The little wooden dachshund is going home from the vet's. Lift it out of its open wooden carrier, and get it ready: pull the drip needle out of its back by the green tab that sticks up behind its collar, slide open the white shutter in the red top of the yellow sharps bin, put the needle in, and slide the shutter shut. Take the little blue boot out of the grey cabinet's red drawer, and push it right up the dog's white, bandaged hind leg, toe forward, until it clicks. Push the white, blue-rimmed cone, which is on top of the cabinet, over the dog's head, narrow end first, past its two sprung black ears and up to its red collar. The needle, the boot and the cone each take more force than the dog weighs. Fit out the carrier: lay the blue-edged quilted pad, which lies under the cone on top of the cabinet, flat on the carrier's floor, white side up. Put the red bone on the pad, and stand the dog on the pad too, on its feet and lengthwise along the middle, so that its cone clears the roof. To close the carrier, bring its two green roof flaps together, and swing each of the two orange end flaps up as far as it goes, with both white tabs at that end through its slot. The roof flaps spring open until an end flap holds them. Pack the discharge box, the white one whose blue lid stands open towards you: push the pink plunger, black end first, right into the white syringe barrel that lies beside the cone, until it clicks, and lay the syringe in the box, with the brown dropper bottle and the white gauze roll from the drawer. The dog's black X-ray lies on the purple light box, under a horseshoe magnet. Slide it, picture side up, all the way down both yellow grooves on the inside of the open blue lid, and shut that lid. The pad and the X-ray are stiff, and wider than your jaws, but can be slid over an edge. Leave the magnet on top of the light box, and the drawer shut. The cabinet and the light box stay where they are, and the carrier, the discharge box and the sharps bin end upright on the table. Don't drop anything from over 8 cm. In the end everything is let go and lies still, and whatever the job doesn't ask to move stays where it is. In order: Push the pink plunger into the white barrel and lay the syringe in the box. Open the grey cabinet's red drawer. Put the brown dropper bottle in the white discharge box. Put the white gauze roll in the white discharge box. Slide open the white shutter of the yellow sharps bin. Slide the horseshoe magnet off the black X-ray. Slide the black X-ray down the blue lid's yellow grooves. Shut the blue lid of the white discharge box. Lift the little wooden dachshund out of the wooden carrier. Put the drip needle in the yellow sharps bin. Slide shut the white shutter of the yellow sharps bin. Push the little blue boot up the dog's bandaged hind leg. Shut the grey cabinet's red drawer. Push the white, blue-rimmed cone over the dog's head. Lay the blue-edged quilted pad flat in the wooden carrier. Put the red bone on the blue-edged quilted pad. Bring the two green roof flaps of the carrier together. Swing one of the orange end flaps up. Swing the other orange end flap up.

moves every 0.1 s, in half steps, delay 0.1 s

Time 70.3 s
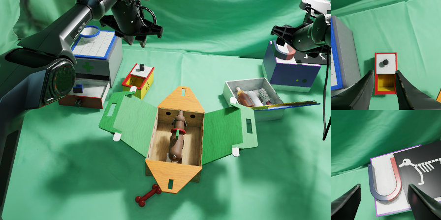C544 R593608433506561579591529470061 L485606427515588546595500469030

R533502459536538553493
R535502465536534551495
R544504474536532549493
R550508478536530551495
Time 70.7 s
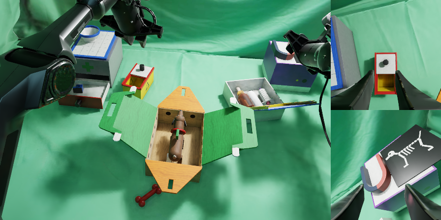C544 R598610426509548587570560460053 L485606427515588546595500469030

R563514483538530553493
R571518486543530555495
R574524492545526557493
R572532492545522557495
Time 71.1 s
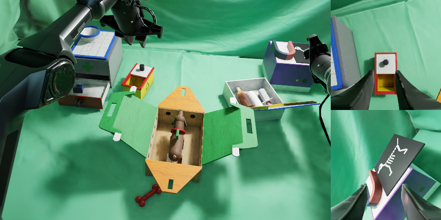C544 R608612424513530595541585467044 L485606427515588546595500469030

R566532493545518557493
R560530495547514556495
R548522504542508549495
R541520511535504539500
